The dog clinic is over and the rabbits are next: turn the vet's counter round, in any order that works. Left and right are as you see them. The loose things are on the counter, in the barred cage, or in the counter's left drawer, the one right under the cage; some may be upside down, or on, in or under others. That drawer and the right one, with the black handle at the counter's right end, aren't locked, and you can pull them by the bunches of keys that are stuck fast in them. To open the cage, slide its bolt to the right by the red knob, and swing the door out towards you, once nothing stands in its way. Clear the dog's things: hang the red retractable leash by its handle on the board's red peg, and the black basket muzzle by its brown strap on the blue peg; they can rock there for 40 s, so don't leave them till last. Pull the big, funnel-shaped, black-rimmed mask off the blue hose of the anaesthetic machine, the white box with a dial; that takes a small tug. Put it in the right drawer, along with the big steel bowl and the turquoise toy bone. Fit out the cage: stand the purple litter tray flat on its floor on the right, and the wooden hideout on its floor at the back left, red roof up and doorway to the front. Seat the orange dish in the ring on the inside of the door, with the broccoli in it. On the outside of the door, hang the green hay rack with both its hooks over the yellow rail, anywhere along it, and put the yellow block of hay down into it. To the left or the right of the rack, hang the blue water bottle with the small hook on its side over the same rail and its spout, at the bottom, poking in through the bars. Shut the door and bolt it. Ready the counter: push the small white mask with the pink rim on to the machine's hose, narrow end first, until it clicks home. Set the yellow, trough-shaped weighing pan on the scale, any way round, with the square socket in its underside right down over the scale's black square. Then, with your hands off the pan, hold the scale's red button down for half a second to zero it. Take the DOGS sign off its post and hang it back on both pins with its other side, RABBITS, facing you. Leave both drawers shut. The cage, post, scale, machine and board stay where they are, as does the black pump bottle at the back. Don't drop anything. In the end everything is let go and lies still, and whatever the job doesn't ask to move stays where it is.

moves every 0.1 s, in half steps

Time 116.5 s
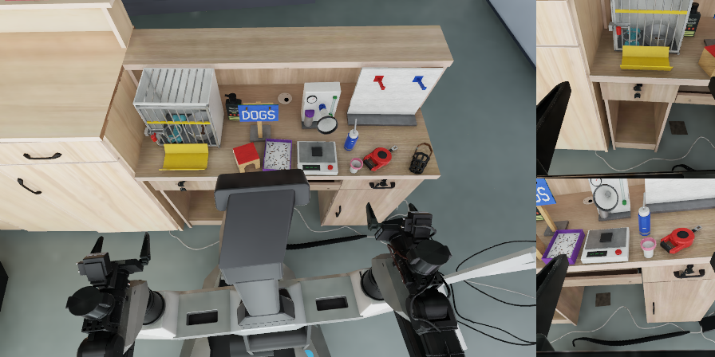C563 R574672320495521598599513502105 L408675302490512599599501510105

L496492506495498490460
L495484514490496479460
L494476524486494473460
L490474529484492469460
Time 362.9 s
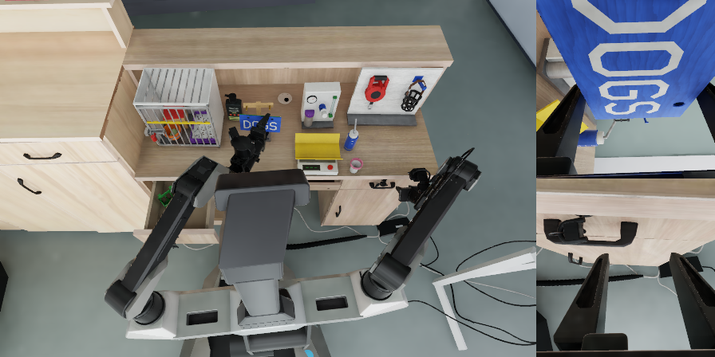C563 R624756373492570571600504508052 L497705410542503591506400501080

R449454488506480504540 L508512481509516513490
R439450485505478506540 L506512480511518515490
R464466493504488502526 L501508490505510508490
R462466493504488504512 L497510490503510508490
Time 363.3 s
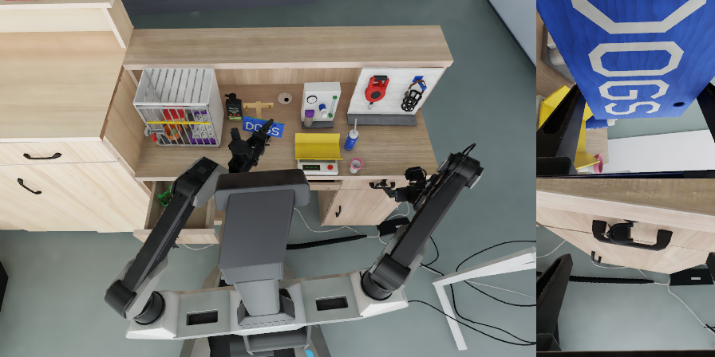C563 R615749370481567572598506519100 L499706406551502586514401494080

R449460488505482506500 L503508482509514511490
R437454485505478506500 L504510480511518513490
R462468493504486502500 L501510490505510508490
R460470493504484504500 L499512490505510508490
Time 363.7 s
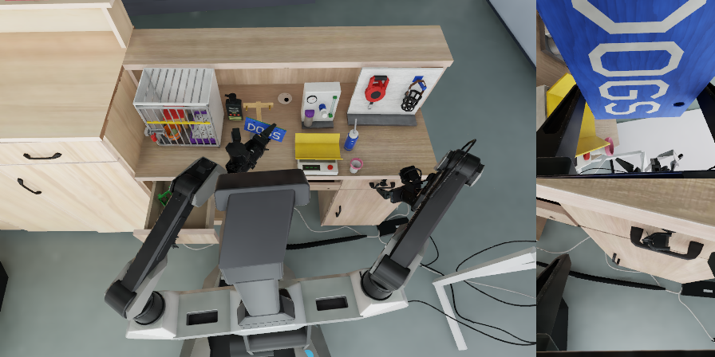C563 R606743368470564571595509531102 L501706403559500581520403486080

R447464488504480506500 L503510482509516511490
R435456485504476506500 L504514480511518513490
R458468493504484502500 L499512490505508508490
R458470493506486504500 L499510488505510508490
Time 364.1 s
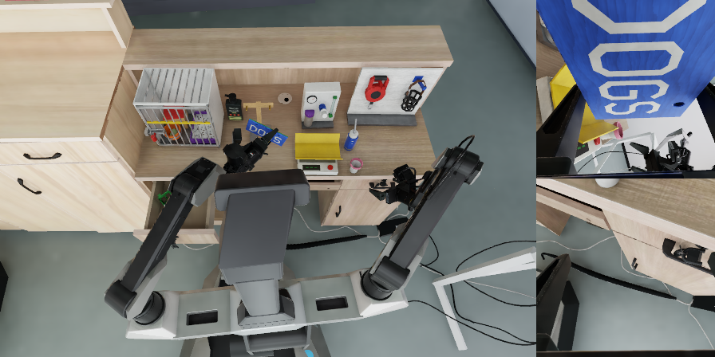C563 R596736366459561568589512543102 L502708399567500574525406477080

R445466488505480506500 L506512480509516513490
R435462485505476508500 L504512480511518513490
R435458487507474509500 L504510480511518513490
R433460485507474509500 L504510480511518515490
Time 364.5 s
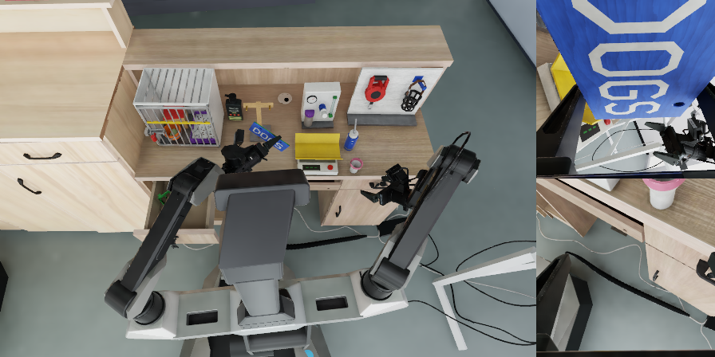C563 R584730363445556562581515557102 L504709394576500565530411466080

R437464485505476506500 L503508482511516513490
R437464485505474506500 L504508480511518513490
R433462485507472509500 L504514478511520515490
R439468487507476509500 L501512482509516515490
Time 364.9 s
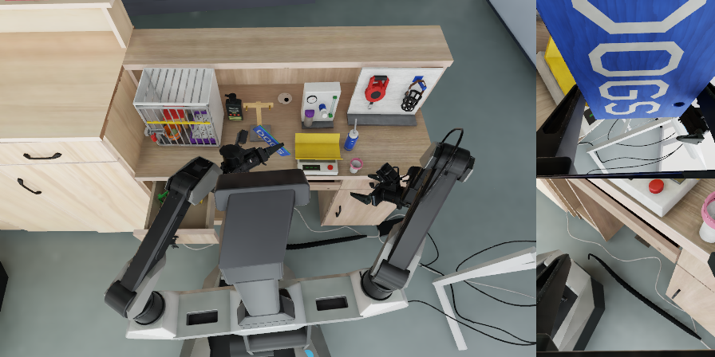C563 R572724360432550554569517571102 L506710390584503555533418454080

R437470485507476509500 L504510480509516513490
R431468482505472508500 L506510476511520515490
R441472485505476508500 L504512480509518513490
R441470487507474509500 L501512482507518513490
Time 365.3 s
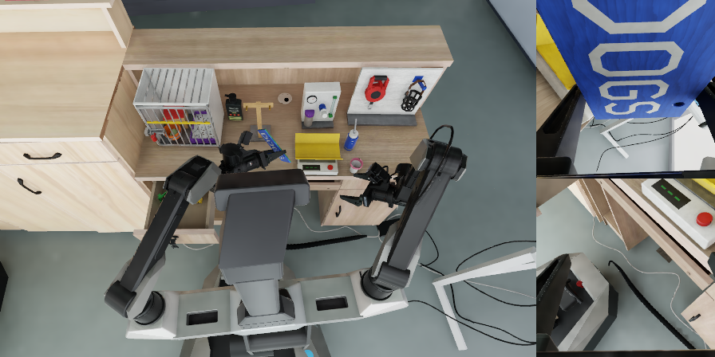C563 R560719356421544543555519582102 L508712385590507543533425443080

R435470487507472509500 L504512478511520515490
R441474489505476506500 L503508482509516513490
R439472487507474507500 L506508480509516513490
R433470485507472509500 L506510476511520515490
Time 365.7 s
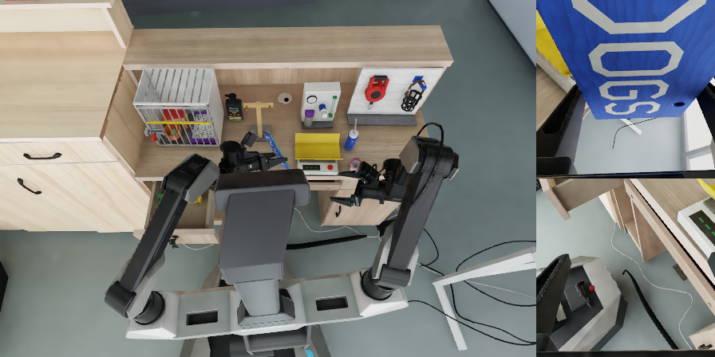C563 R549714354413538530539518590102 L509714381594513532533434433080

R439472489507476509500 L506508480509518513490
R439472487507474509500 L508506479511520513490
R433470485507472509500 L510508473513524515490
R451478490505478506500 L505506482507516511490
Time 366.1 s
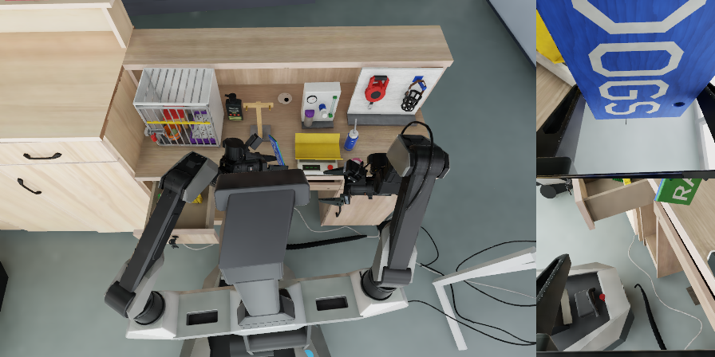C563 R537709351407532517523516596102 L510716376596521521529443423080

R476488494504490504500 L505504482509516513490
R494496500 L508508473515524517490
L513506467515528519490
L515506465515528519490
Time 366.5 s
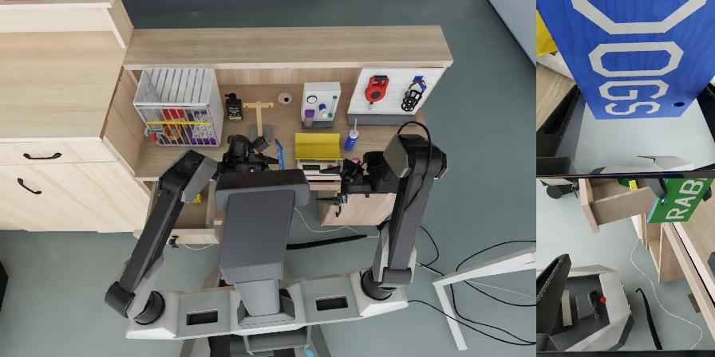C563 R535708351406531515520515597102 L511719371594532508523455413080

L515506465515528517490
L515508465515530517490
L513508467515528519490
L513508467515528519490
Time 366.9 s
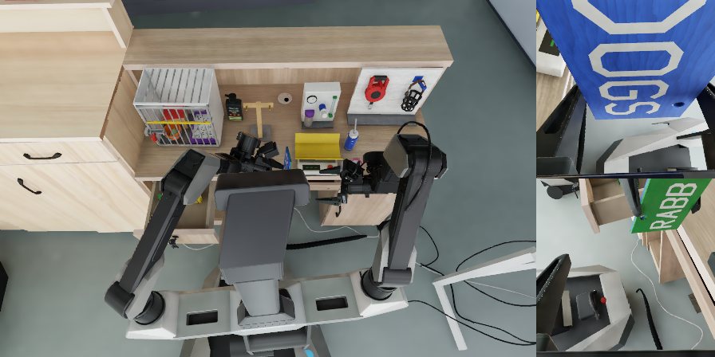C563 R535708351406531515520515597102 L514721364589545494509469405080

L513510467515528519490
L515510469515526519490
L510508481507516511490
L508508481505514508490
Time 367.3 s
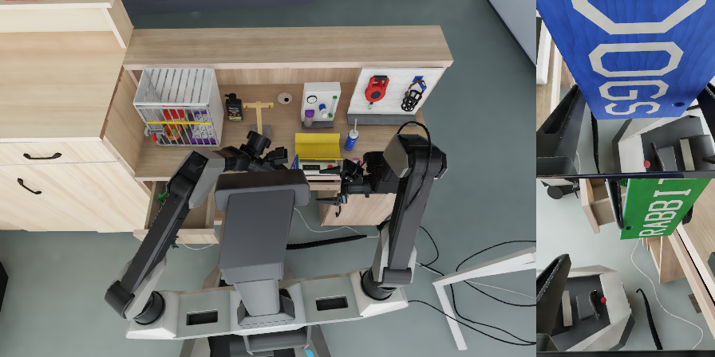C563 R535708351406531515520515597102 L516722358582555485497479402080

L506510480509516513490
L506508480507514513490
L507504483504512506490
L505506486504510506490
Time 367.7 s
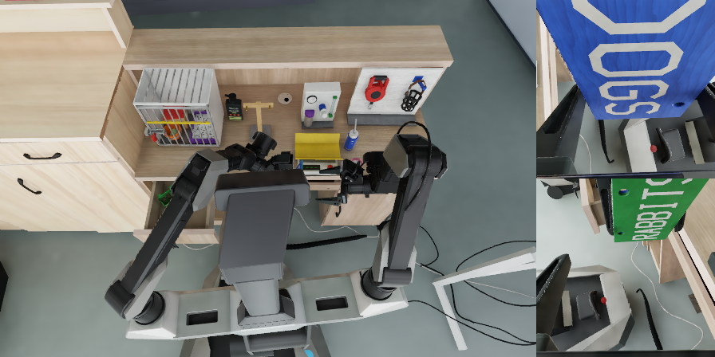C563 R535708351406531515520515597102 L517723355577561481489484402080

L503508488505510508490
L505508484505512508490
L507506483505512508490
L503504488504508504490
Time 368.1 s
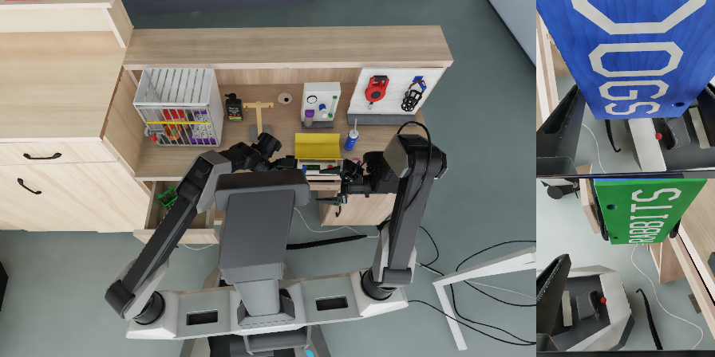C563 R535708351406531515520515597102 L518724353572566479483487402080

L500502494
L498504498
L498504500
L498504500
hold
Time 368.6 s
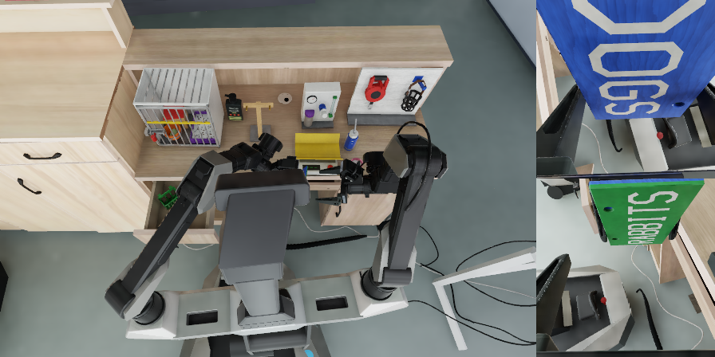C563 R535708351406531515520515597102 L518724352571567478482488402080

L498504498
hold
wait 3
R488502505
R475504508500498500500
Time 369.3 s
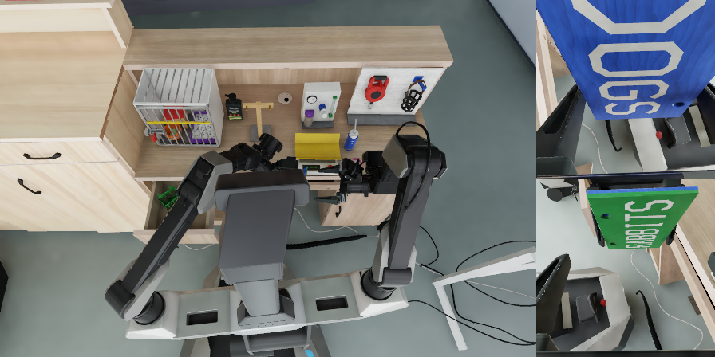C563 R534707352406530515520515597102 L518724352571567478482487402080

R459510509
R453516510500496498500
R464514503
R470514500
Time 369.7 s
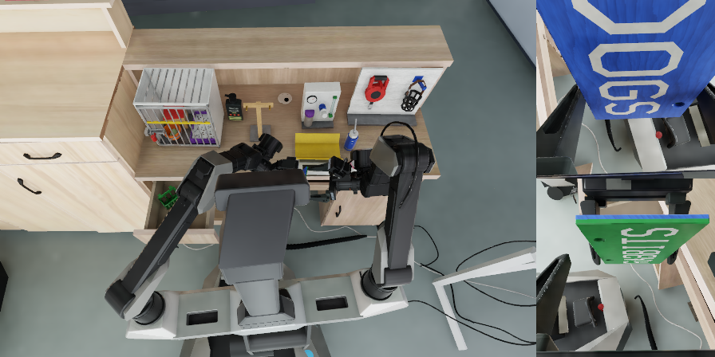C563 R526708354406530514519514597102 L518724352571567478482487402080

R472512502
R472514500
R478514500
R486512499
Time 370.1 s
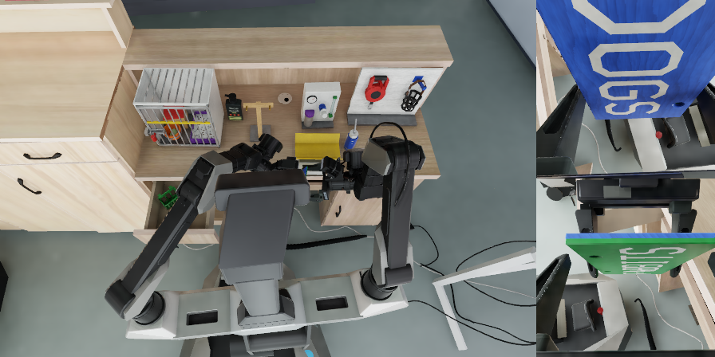C563 R522710355406530513518514597102 L518724352571567478482487402080

R488510499
R488508501
R486508501
R486510501
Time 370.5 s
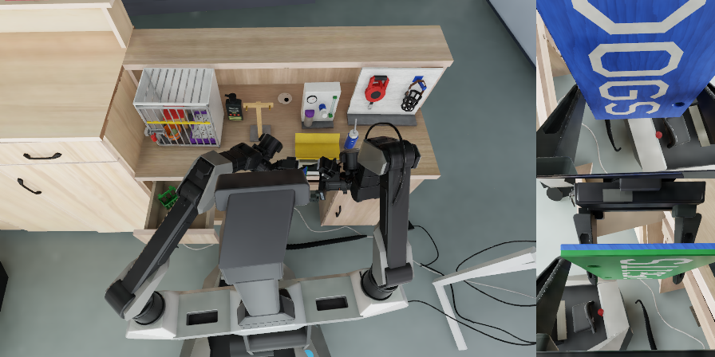C563 R519710355406530513518514597102 L518724352571567478482487402080

R490508501
R494508500500500500460
R498504502500500500460
R500506500500500500460
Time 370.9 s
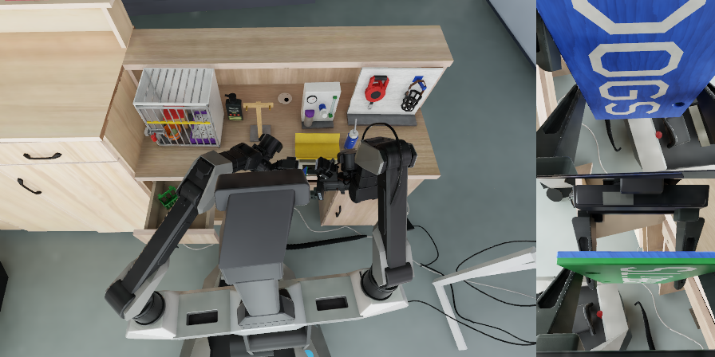C563 R518711355405530513518513598080 L518724352571567478482487402080

R502504500500500498460
R502506500498500498460
R502504500498502500460
hold
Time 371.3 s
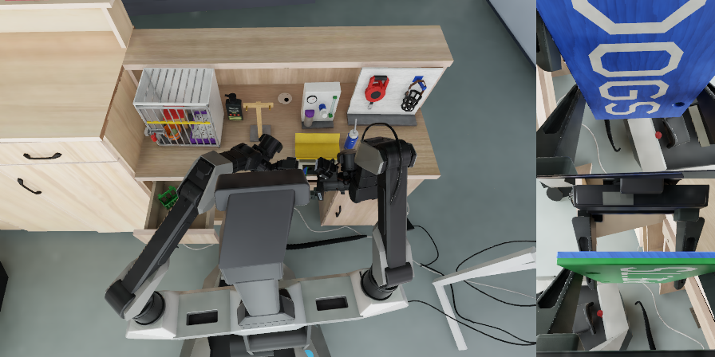C563 R518711355406530513518513597080 L518725352571567478482487403080

hold
hold
hold
L500498502500500500518
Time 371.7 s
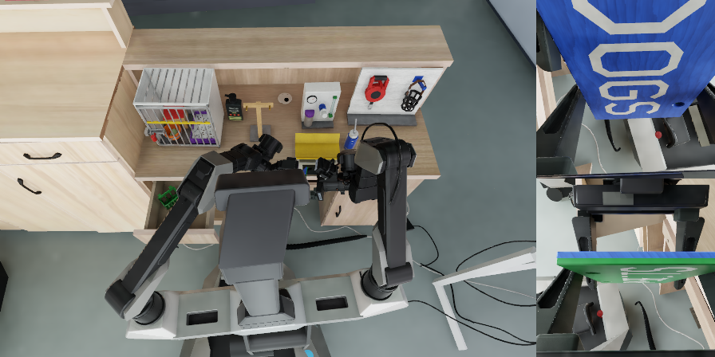C563 R518711355406530513518514597080 L518725352571567478482487403081

L500498502500500500518
L500498500500500500515
hold
hold
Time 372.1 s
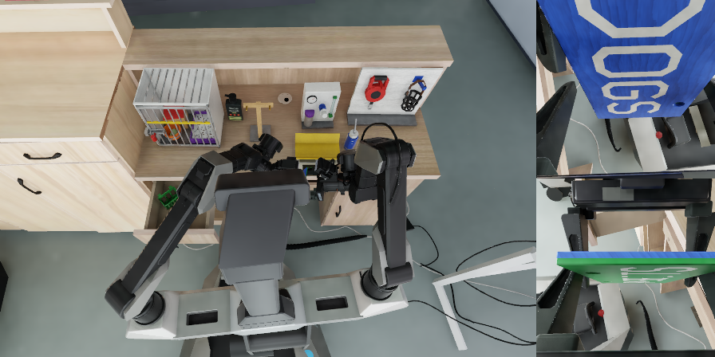C563 R518712355406530513518514597080 L518724352571567478482487403097

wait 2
L479482506
L459462513
L446448520500496500500
L440446525502494500500
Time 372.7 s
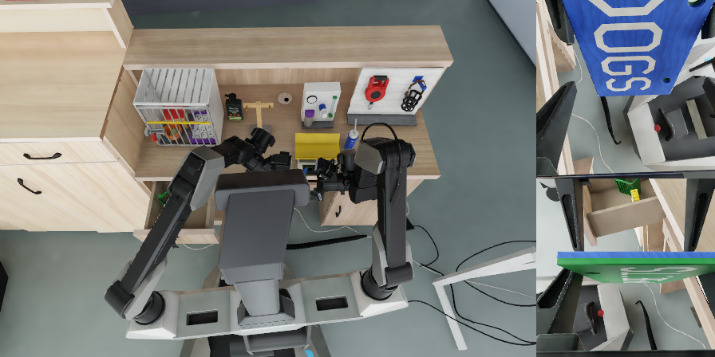C563 R518712355406530513518514597080 L511718354571567478482488402097

L459464513
L455472504500488498500
L444472501502478498500
L456480496500484500500
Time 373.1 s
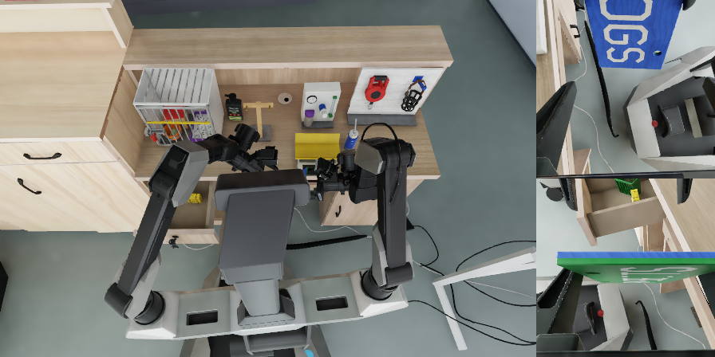C563 R518712355406530513518514597080 L502711355573567485490489401097

R493504517492508499490 L454478498504480498500
R487510535482516499490 L444482496504470498500
R480512549478520500490 L429482486502464500500
R476512552478522500490 L424474492506462498500
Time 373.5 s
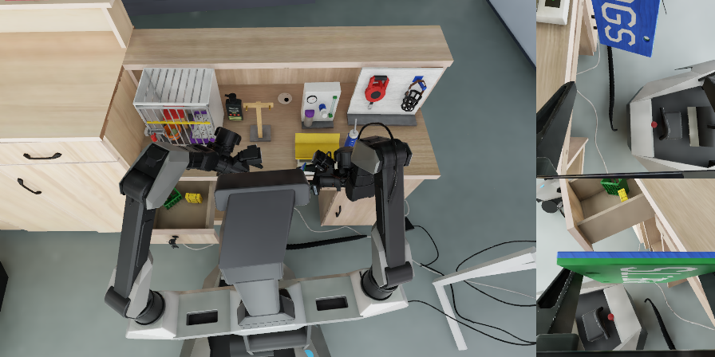C563 R516714362408533521531528591080 L491707355575566503511492401097

R481508535488512501490 L448484492504476500500
R481506533486512503490 L448486492504478500500
R480508545477522506490 L440482495506468498500
R483504533488514503490 L450486492502476498500
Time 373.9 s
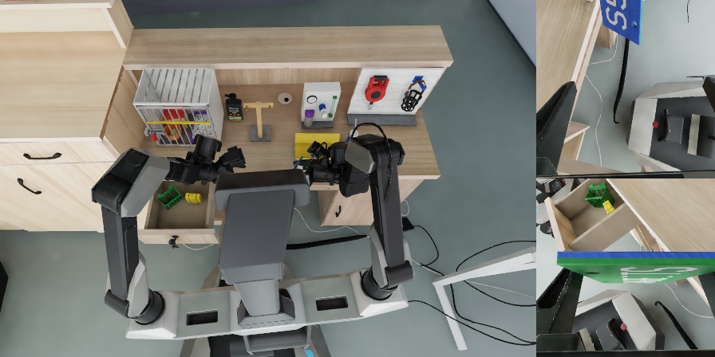C563 R513715370411534528541540582080 L481704354573565519529495405097

R479504530488514505490 L450480494504476498500
R479504542479522508490 L438480495504468498500
R481502531489514507490 L450484494504476500500
R482502529489514507490 L450482494506476498500
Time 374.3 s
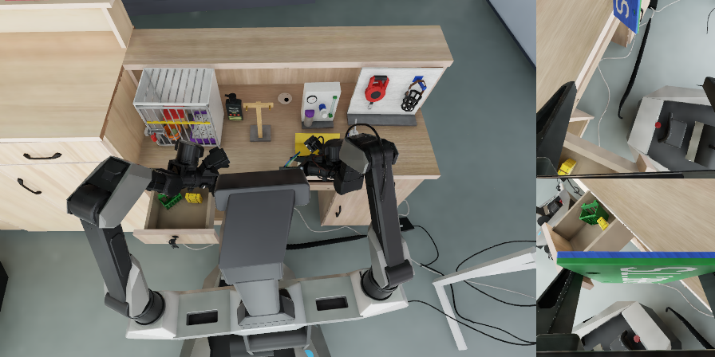C563 R511715376413534536549551571080 L471700353569564534546497411097

R479502538481522511490 L438480495504468498500
R482500529489514509490 L450486492502476500500
R480498526489512509490 L452480496506474498500
R479498536481520515490 L438480495506466496500
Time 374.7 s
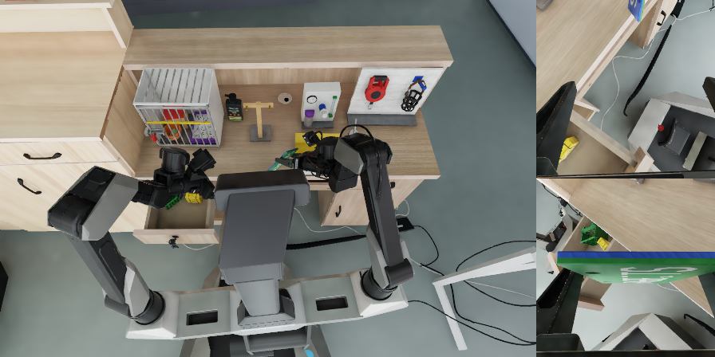C563 R508715383416532544553563556080 L461697352562562548562499422097

R482496527489514511490 L452486494504476498500
R482498525491512511490 L450482494504476498500
R479496534483520517490 L438480495504468498500
R482496527491514511490 L450484494504476498500
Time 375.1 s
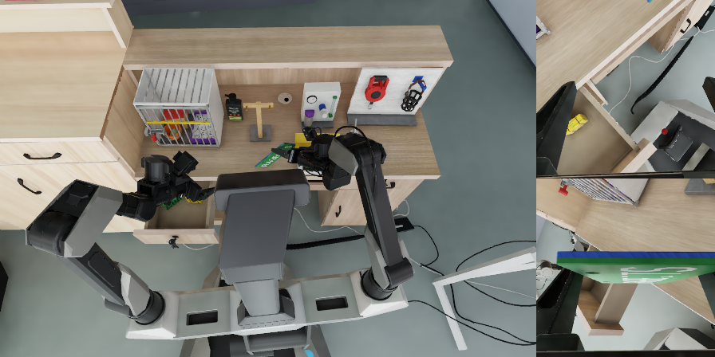C563 R505715389419530550553573543080 L451694351553560560575500434097

R480494520491512513490 L452482496506476498500
R480492528484518519490 L438480495504466498500
R482492523491512513490 L452482494504476498500
R482492521493512515490 L452480494506476498500
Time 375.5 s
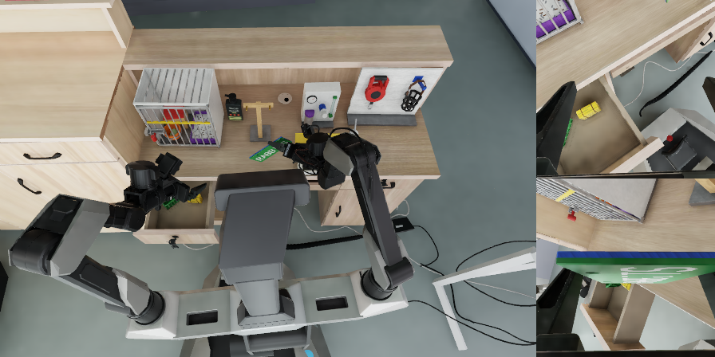C563 R502713394422526557549582530080 L440690350541557571586501449097

R482490529486518521490 L438480495506468498500
R482494519491510515490 L452482494504476498500
R481492516491510515490 L450480494506474498500
R482490525486516523490 L436478493506466498500
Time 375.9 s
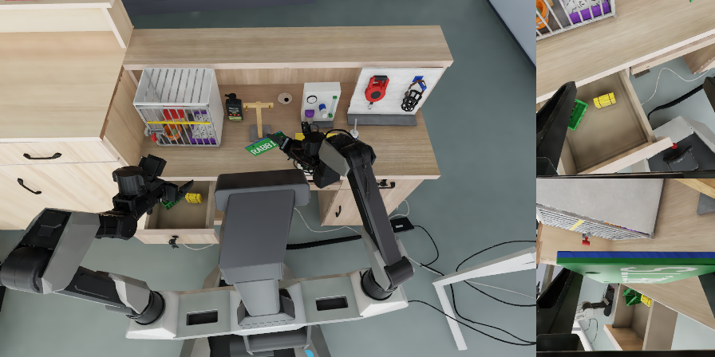C563 R499712398425521563539591516080 L429687349527555579594502467097

R483490517493510517490 L452484494504476498500
R483492515493510517490 L452482494504476498500
R484488521488514523490 L436480493504468498500
R485488515495508518490 L452484494504476498500
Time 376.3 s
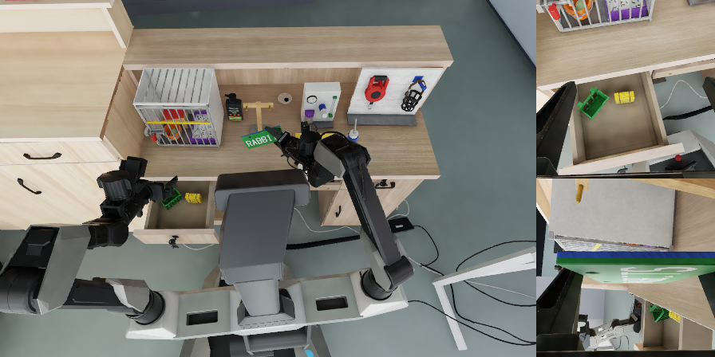C563 R497710402429516568527596506080 L419683348512552585599501485097

R485488515495508518490 L456484494504478498500
R485490517490512521490 L452486494504474498500
R485490513492510519490 L456486494504478500500
R483488513492508521490 L478494496502490500500
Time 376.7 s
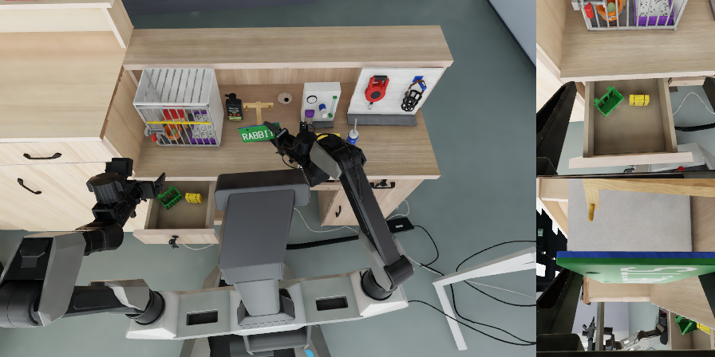C563 R495708405432511573513599497080 L411680347501550587600501499097

R482486519490512527490 L492498497
R487490513495508518490
R489496509500500506490
R497500516500500504490
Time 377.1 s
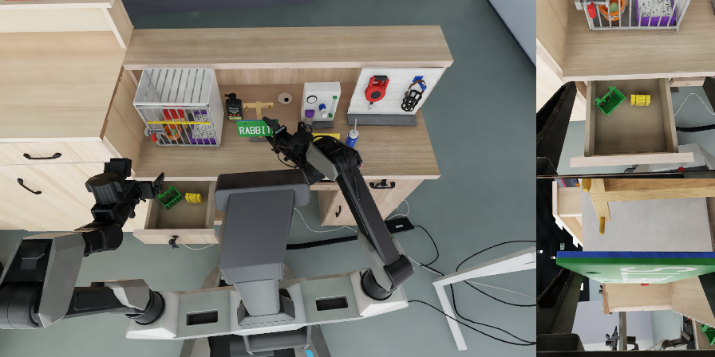C563 R493706407435506575502600493080 L411680347500550587600501499097

R500500520
R501502518498502502490
R503502518
R503500518500502502490
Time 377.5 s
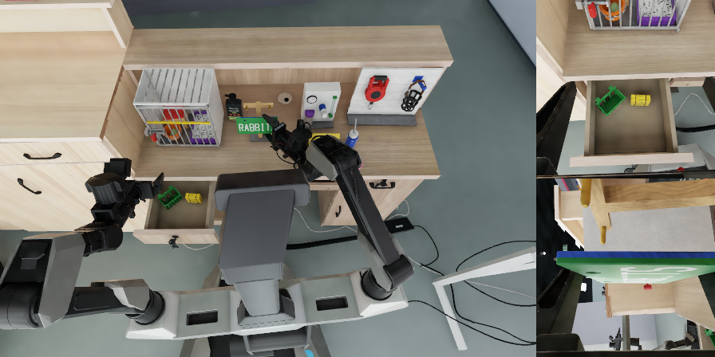C563 R492706410435506576500600493080 L410680347500550587600501500097

R503498516
R503502510
R502502506
hold
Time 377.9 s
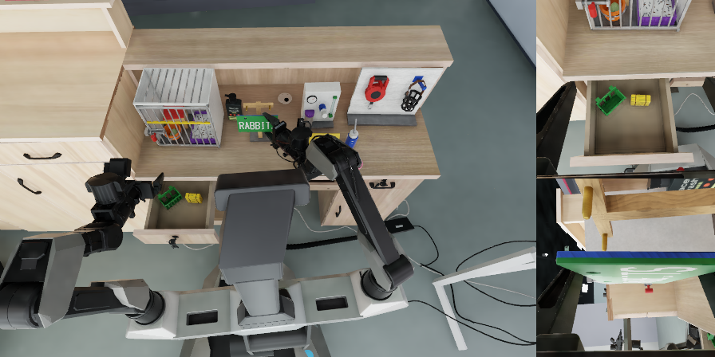C563 R492707412435505576500600493080 L410680347500550587600501500097

hold
hold
R503498508
R503496512
R505496514
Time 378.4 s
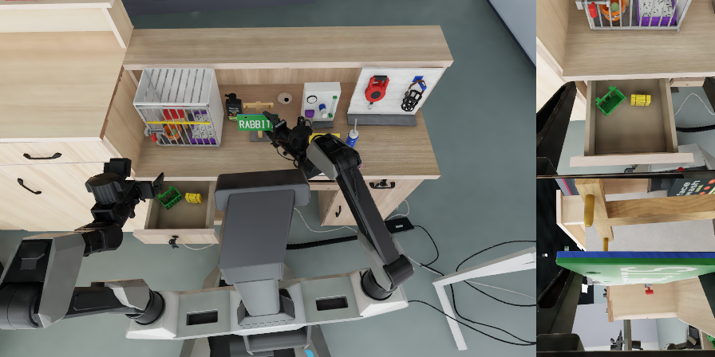C563 R493706413435505576500600493080 L410680347500550587600501500097

R503496514502498500490
R503496514
R505498516
R503500516
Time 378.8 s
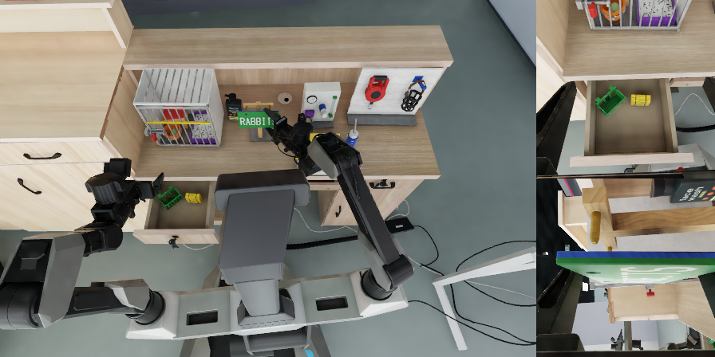C563 R493706416435505576500600493080 L410680347500550587600501500097

R501500514
R501502508
hold
hold
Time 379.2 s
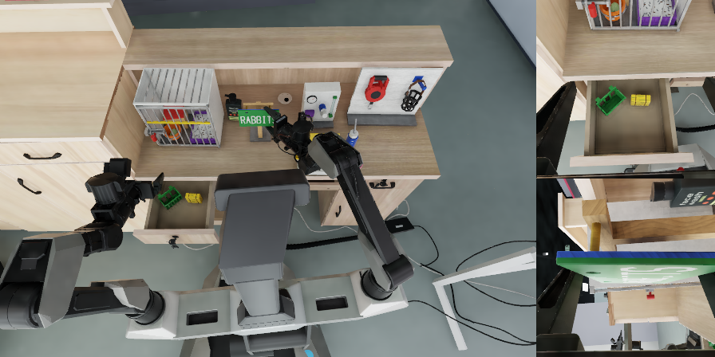C563 R493706417435505576500600493080 L410680347500550587600501500097

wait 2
R498500504
R497500508502500500490
R499502510
R501504512
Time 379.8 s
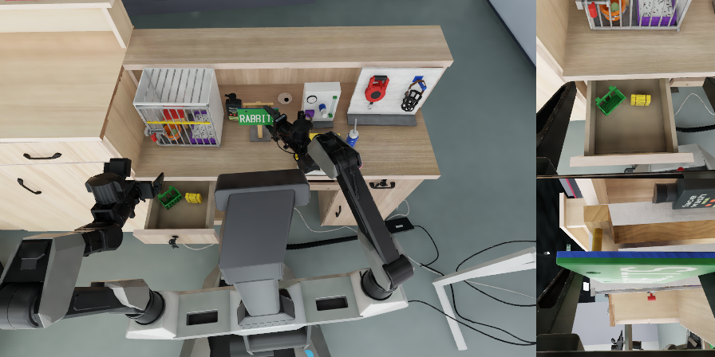C563 R493706419435504576499600494080 L410680347500550587600501500097

R501504512
R501502512
R501502512
R501502514
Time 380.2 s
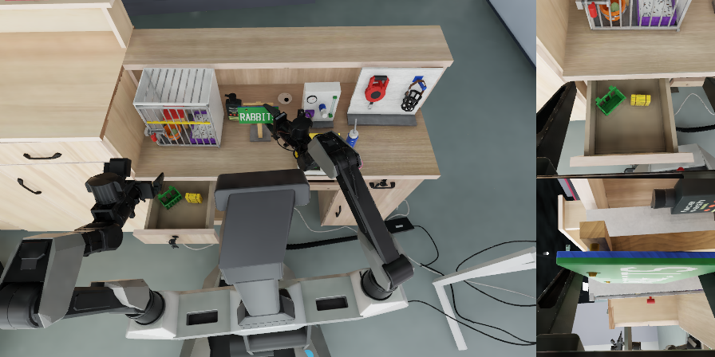C563 R493706421435504576499600494080 L410680347500550587600501500097

R501502514
R501502514
R499502508
hold
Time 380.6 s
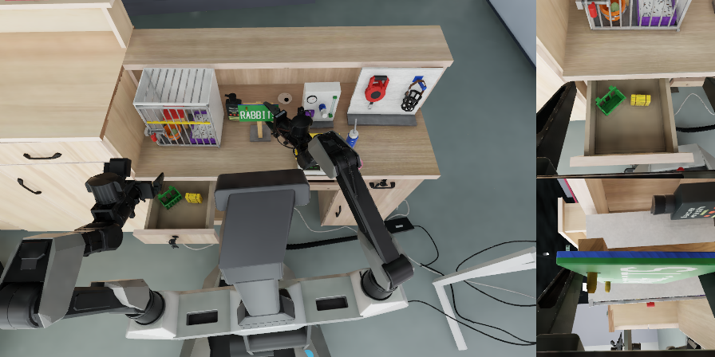C563 R493706423435504576499600494080 L410680347500550587600501500097

hold
hold
R500500500500500500516
R500500500500500500516
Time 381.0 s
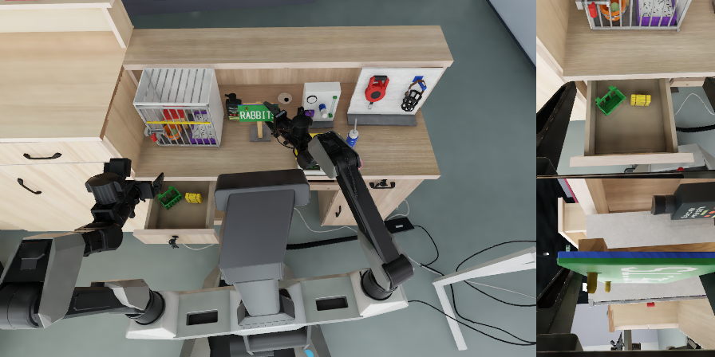C563 R493706423435504576499600494087 L410680347500550587600501500097

R500500500500500500513
hold
hold
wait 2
R518500477
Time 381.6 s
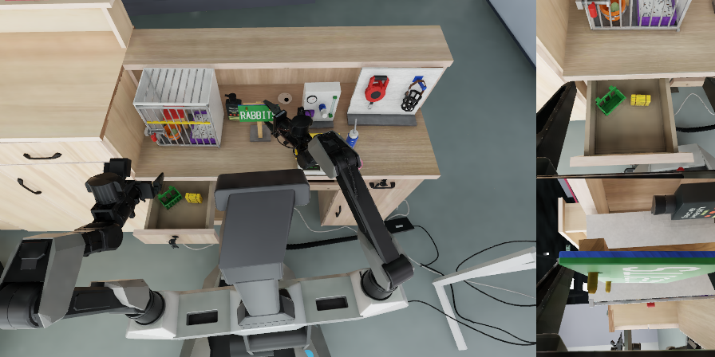C563 R493706423435504576499600494094 L410680347500550587600501500097

R536500457
R552502450498500494500
R560494453499500490500
R549490468499500492500
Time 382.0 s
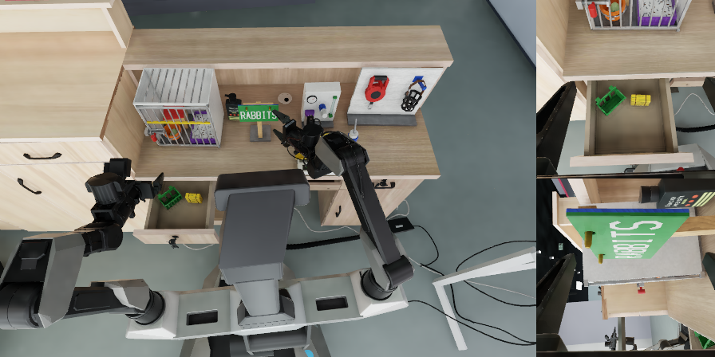C563 R502708413434508575504600492094 L410680347500550587600501500097

R554492480497498482472
R561500485494496469472
R573500492493498463484
R575496496493498463500
